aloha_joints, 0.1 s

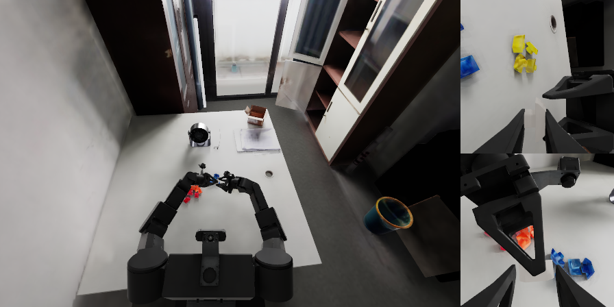R joints -35 12 24 -69 -34 52 34, 524 1 124, 32 88 -35, 94 -35 -1, 40. L joints 41 -18 -37 72 93 10 -63, 531 23 113, 13 -87 -48, -19 -50 84, 20. Camera -98 -53 1158, 63 -1 -77, -1 -100 1
[0.714, -0.312, -0.645, 1.250, 1.621, 0.177, -1.107, 0.20, -0.615, 0.206, 0.413, -1.203, -0.596, 0.903, 0.595, 0.40]

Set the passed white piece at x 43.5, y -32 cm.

[0.714, -0.312, -0.645, 1.250, 1.621, 0.177, -1.107, 0.14, -0.615, 0.206, 0.413, -1.203, -0.596, 0.904, 0.595, 0.54]
